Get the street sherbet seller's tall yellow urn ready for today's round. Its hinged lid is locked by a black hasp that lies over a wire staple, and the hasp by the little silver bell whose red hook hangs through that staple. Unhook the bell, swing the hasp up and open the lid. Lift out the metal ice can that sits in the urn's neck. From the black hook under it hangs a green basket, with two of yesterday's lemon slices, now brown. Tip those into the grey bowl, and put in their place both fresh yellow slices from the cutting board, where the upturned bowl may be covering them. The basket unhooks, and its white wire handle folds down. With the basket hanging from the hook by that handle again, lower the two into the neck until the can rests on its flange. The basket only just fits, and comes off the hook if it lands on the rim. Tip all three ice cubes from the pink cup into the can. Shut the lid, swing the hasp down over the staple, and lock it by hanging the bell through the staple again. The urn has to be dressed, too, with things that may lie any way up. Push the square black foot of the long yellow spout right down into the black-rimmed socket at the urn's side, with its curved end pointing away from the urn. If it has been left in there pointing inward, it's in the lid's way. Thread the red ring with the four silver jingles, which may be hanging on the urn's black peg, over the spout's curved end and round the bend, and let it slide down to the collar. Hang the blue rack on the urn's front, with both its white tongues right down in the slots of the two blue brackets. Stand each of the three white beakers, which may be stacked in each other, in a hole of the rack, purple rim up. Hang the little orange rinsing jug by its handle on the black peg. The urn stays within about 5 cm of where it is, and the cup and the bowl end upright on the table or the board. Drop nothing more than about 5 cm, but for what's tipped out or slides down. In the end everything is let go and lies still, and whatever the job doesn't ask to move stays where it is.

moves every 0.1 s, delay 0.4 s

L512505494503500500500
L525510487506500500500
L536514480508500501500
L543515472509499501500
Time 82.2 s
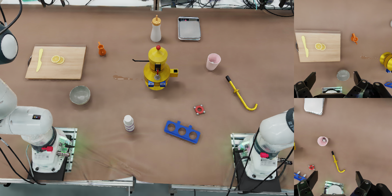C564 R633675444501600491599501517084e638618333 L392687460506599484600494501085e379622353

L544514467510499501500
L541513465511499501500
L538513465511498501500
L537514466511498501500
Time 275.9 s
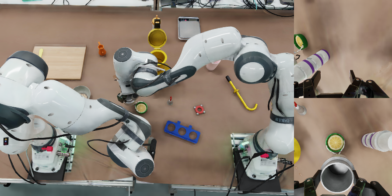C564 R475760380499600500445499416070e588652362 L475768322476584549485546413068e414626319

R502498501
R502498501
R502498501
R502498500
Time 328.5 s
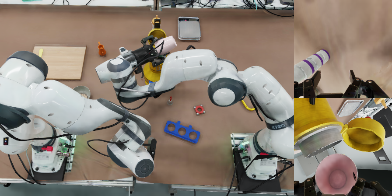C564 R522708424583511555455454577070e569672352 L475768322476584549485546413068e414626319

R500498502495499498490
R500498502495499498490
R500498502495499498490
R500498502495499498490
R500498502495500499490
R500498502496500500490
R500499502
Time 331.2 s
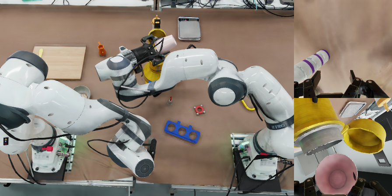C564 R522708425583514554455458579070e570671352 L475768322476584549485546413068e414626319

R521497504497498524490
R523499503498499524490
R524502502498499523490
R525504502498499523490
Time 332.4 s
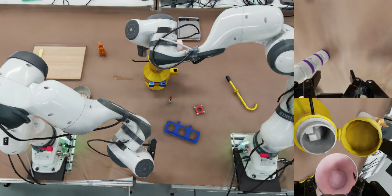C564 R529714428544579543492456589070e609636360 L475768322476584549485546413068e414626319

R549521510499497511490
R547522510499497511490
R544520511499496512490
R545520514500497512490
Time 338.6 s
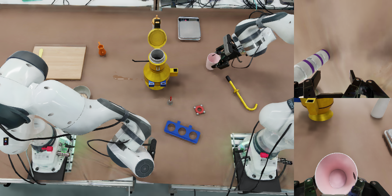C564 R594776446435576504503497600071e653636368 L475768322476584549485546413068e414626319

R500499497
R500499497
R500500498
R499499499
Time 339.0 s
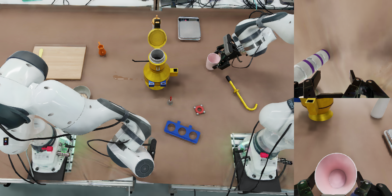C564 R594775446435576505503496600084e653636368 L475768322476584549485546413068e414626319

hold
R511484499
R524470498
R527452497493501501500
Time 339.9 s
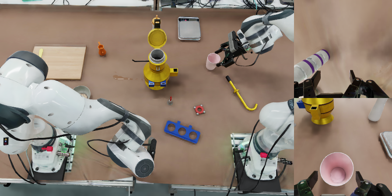C564 R599767445433574503503499600084e653632362 L475768322476584549485546413068e414626319

R504447506473506502500
R505448507473506503500
R499456510473506503500
R492464512473506502500
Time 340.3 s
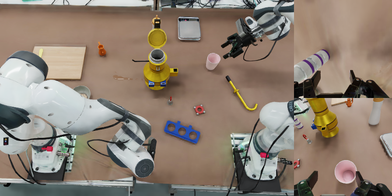C564 R601747442430571489508523597084e650626354 L475768322476584549485546413068e414626319

R478480515473506502500
R467495518473505503500
R469506519479504503500
R463511521479504504500
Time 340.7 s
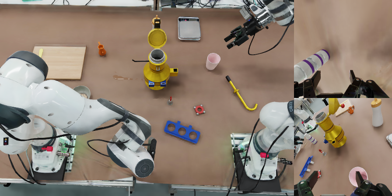C564 R600729441426563476512548587084e650626354 L475768322476584549485546413068e414626319

R460511522478504505500
R464508521481504505500
R460506523480505505483
R456506523478506505483
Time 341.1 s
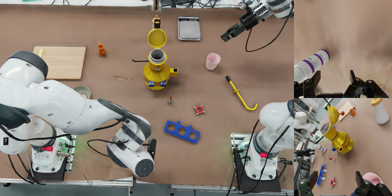C564 R592723442423555467516566573084e651629359 L475768322476584549485546413068e414626319

R462505522480505505483
R459507522479505505481
R456507522478505505484e494540540
R462508521481505504485e494537535
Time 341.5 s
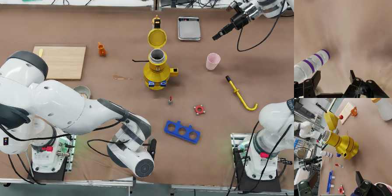C564 R581724444420546461516579559077e653635367 L475768322476584549485546413068e414626319

R459509521480505504500
R457511522478506504500
R464511521480505503500
R461512521479505504500
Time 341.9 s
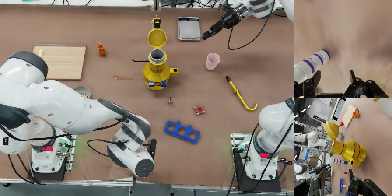C564 R569722447417535457515589543052e652641374 L475768322476584549485546413068e414626319

R458512521478505504500
R462512520480505504500
R459512520479505504500
R455512521477505504500
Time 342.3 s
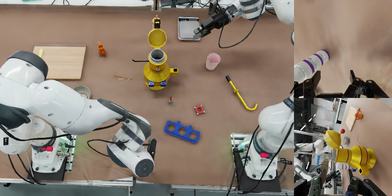C564 R558722449414524456513596526051e650648380 L475768322476584549485546413068e414626319

R461513520480505503500
R458514521480505503500
R459515521480506503500
R460516522480506502500
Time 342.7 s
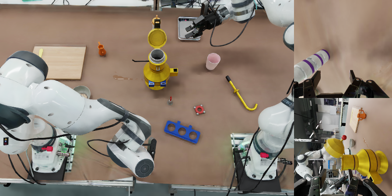C564 R547721452411513456510599508051e647654386 L475768322476584549485546413068e414626319

R470517519485505501500
R474517519487505501500
R477517518488505501500
R478516518488505501500
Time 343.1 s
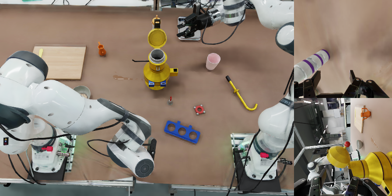C564 R536720454410502457507599490051e644661390 L475768322476584549485546413068e414626319

R479517516489504501500
R480518516490504500500
R482518515491504500500
R482518515491504500500
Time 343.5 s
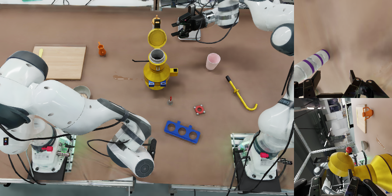C564 R530720456409495460504598479051e642665392 L475768322476584549485546413068e414626319

R483518515491504500500
R484519515492503500500
R486519514493503500500
R489519513494503500500
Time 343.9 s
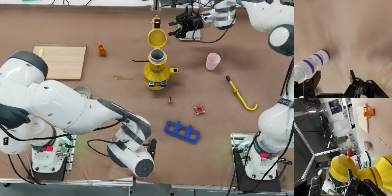C564 R526719457408492461503596473051e640667393 L475768322476584549485546413068e414626319

R491519513495503500500
R492519513496503499500
R493519513496503499500
R493519512496503499500
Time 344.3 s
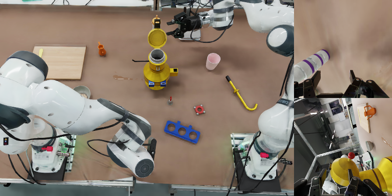C564 R524719458408490462502595469051e640668393 L475768322476584549485546413068e414626319

R493519511496502499500
R493519511496502499500
R493519511496502499500
R493519511496502499500
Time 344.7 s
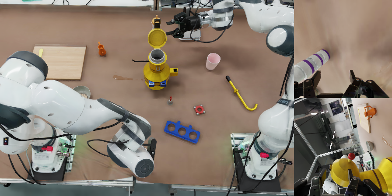C564 R524719458408489463502595469051e639669394 L475768322476584549485546413068e414626319

R492519511496502499500
R493519509496502500500
R495516506497501500500
R497512504
R498509504
R498508503
R498508502
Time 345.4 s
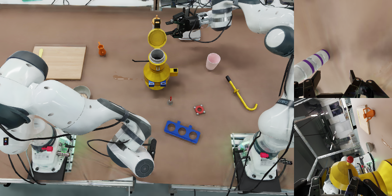C564 R522721460407489464502594467051e639671394 L475768322476584549485546413068e414626319

R498509502
R498509501
R498509501
R498509501
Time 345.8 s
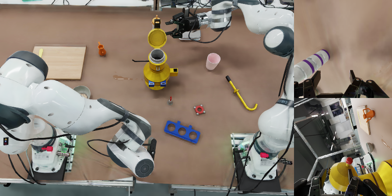C564 R522722460407489464501594467051e639672395 L475768322476584549485546413068e414626319

R498509501
R498509502
R499509502
R499507502
R500505501
R500503501
R500503501
R500503501
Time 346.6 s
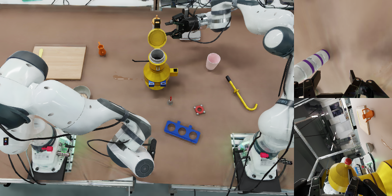C564 R522723461407488465501594466051e638673395 L475768322476584549485546413068e414626319

R489508497494501499500
R481512495490501498500
R479513494490501498500
R478510492491501499500
R481507494493501500500
R484503495495501500500
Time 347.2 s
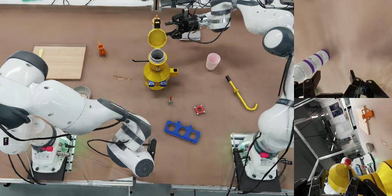C564 R521724461407488465502593464051e638674395 L475768322476584549485546413068e414626319

R489502497496501500500
R491501498
R492500499
R492500499
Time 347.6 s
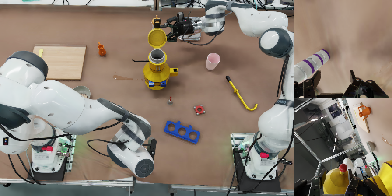C564 R514727458407486466503590456051e635676396 L475768322476584549485546413068e414626319

R491500498
R490501497
R491501498
R494501499
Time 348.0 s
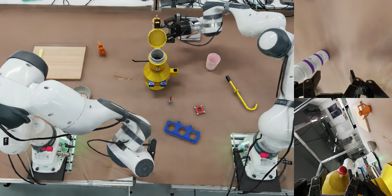C564 R511726458407486466503589454051e634676396 L475768322476584549485546413068e414626319

R497502500
R499502501
R500502502
R500502501
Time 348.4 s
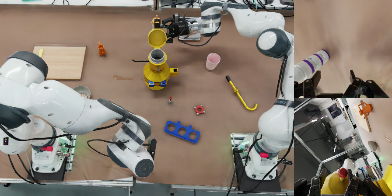C564 R509726457407486466503589454051e633676396 L475768322476584549485546413068e414626319

R500502501
R500502501
R500502501
R500502501
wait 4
R500500499501501500460
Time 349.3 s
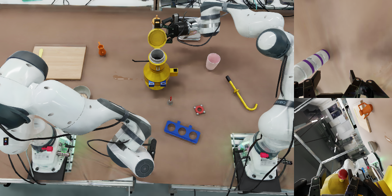C564 R508726457407486467503589454051e632676396 L475768322476584549485546413068e414626319

R501499499501500500460
R501499499501500500460
R501499499501500500463
R501498500501500500477
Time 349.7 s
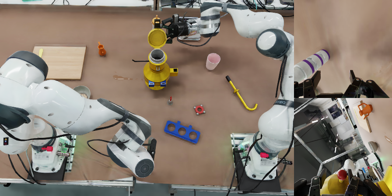C564 R508726457407485467502588453051e632676396 L475768322476584549485546413068e414626319

R501498500501500500478
R501498500501500500478
R501498500
R501498500
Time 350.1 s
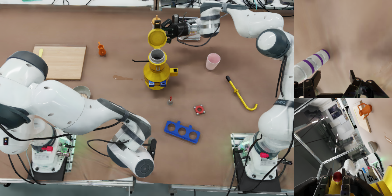C564 R508727457407485468502588453022e632676396 L475768322476584549485546413068e414626319

R501498500
R501498500
R501498500
R501498500
R501498500
R501498500
R501498500
R501498500
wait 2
R501492498509498501490
R501486497516496503490
R502482495523494504490
R502480493525492504490
R502480491526492503490
R502481490527492503490
R502481488527492502490
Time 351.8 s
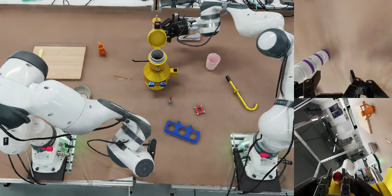C564 R508725457407487466501592461022e632675396 L475768322476584549485546413068e414626319

R503482487527493501490
R503483486528493501490
R503484485528494500490
R503485483528496500490
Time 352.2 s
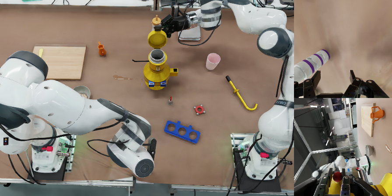C564 R508719455409494458500599486022e631672394 L475768322476584549485546413068e414626319

R503487482528498500490
R504488481528499500490
R504489480528500500490
R504491479529501501490
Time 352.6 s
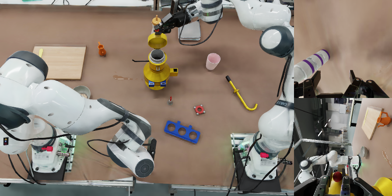C564 R508714451412505452498599514022e631665392 L475768322476584549485546413068e414626319

R504492478529502501490
R504494478529503502490
R505495478528504502490
R505497477527504503490
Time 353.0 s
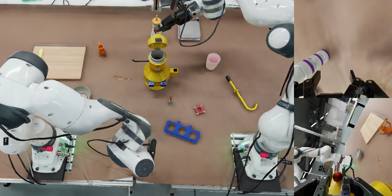C564 R508710446413516454496592540022e631655386 L475768322476584549485546413068e414626319

R505498477527505504490
R505500477527505504490
R505502476527505505490
R505503476527505505490
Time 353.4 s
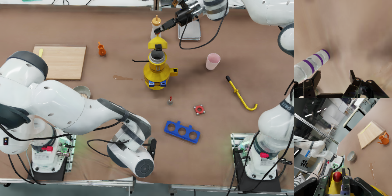C564 R509707440412526461495577564022e633643377 L475768322476584549485546413068e414626319

R505505476526505506490
R505507477526505506490
R505508477525505507490
R505508483518503504490
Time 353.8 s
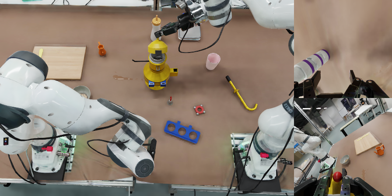C564 R509706435408530473493556583022e634633366 L475768322476584549485546413068e414626319

R505509485516503503490
R505509486515502503490
R505509487514502504490
R505509490510502502490
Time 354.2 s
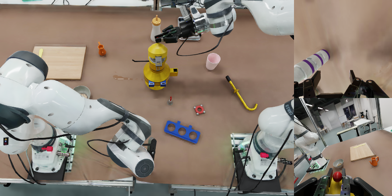C564 R509706429405527484493532595022e633627357 L475768322476584549485546413068e414626319

R505509491509502502490
R505509491509502503490
R505510490510502504490
R505510490511501504490
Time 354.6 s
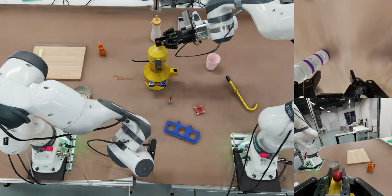C564 R509707425403524490494516598022e633625352 L475768322476584549485546413068e414626319

R505509492508501503490
R504508495504501501490
R504507497
R504506498e496498494
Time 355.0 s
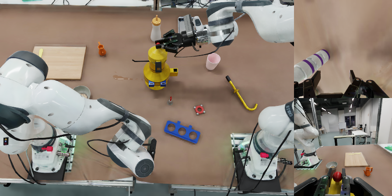C564 R509708423402520493494505600022e632624351 L475768322476584549485546413068e414626319

R504506499e496498494
R504506499
R504506499
R504506499
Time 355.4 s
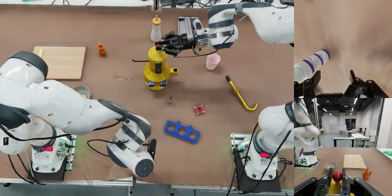C564 R509708422402518494494500600022e632624350 L475768322476584549485546413068e414626319

R504506499
R504506499500501498530
R504506499500501498530
R504506499500501498530
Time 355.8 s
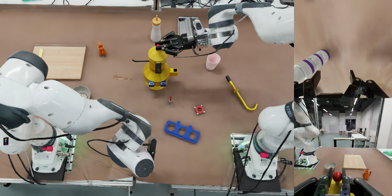C564 R509708422402517494494500600022e632624350 L475768322476584549485546413068e414626319

R503503499500501499522
R501498500500501500511
R499494500
R498493500
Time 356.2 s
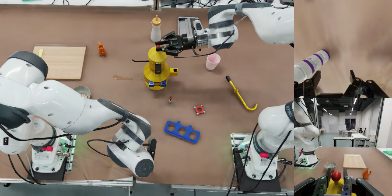C564 R510710421402518494494500600035e632624350 L475768322476584549485546413068e414626319

R499493500
R499493500
R499493500
R499493500
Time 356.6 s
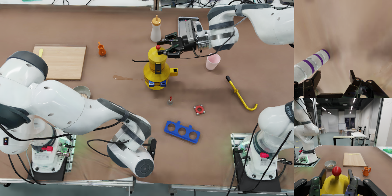C564 R510712421402519495495501600051e632624350 L475768322476584549485546413068e414626319

R499493500
R499494500
R499495499
R500496499
R500498499
hold
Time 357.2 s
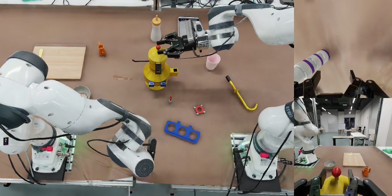C564 R510711421402519495495500600051e631624350 L475768322476584549485546413068e414626319

hold
hold
R515496500 L510492508499494498500
R530493502 L520484515498487496500
